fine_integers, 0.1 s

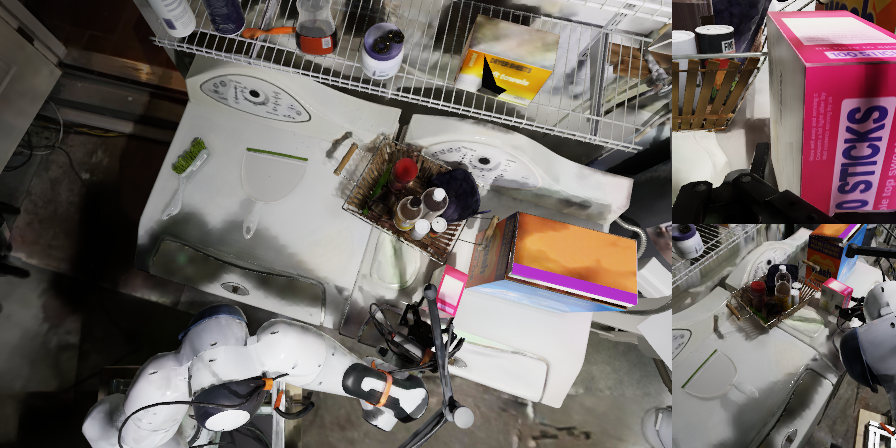R 282 -686 79, 81 -55 -20, -56 -83 2, 85. Camera 259 -409 1210, 22 0 -98, -1 -100 0
28234,-68639,7946,20894,-6149,16922,8466

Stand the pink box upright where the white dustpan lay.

28484,-68904,6491,21305,-6154,16973,8500
